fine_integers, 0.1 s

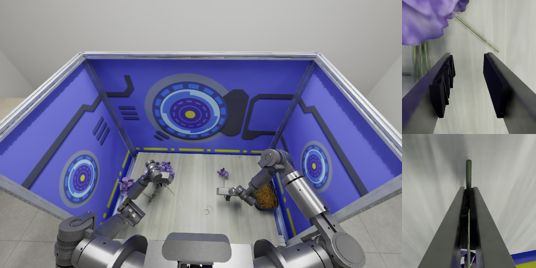R 452 -157 49, 33 18 -93, -2 98 18, 1. L 472 292 119, 3 -8 -100, -11 -99 8, 26. Camera -90 -21 1312, 67 3 -75, 3 -100 -2
45220,-15703,4944,93,27951,2560,140,47189,29157,11944,30601,-1598,511,2579

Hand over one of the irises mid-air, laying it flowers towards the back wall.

45215,-15696,4929,105,27945,2556,0,46115,33471,9552,30820,-2960,260,2518
